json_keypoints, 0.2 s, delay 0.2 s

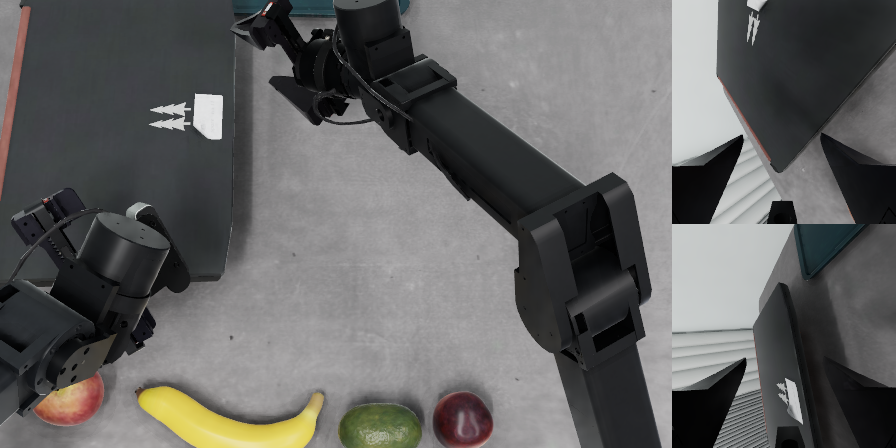R 547 67 126, 48 76 -43, -15 -42 -90, 88. L 299 236 135, 67 29 -68, -57 -38 -72, 88. Camera -3 -4 848, 42 -2 -91, -1 -100 1
{"right": {"points": [489.4, -23.8, 177.9, 555.3, 90.0, 174.1, 539.3, 44.9, 77.5]}, "left": {"points": [218.9, 200.3, 216.6, 268.0, 215.1, 95.5, 329.9, 256.2, 173.6]}}

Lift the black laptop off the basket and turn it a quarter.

{"right": {"points": [505.8, -10.8, 170.1, 569.7, 103.9, 162.4, 547.6, 59.2, 66.9]}, "left": {"points": [224.2, 200.2, 218.5, 269.3, 217.3, 96.1, 336.0, 252.7, 173.0]}}
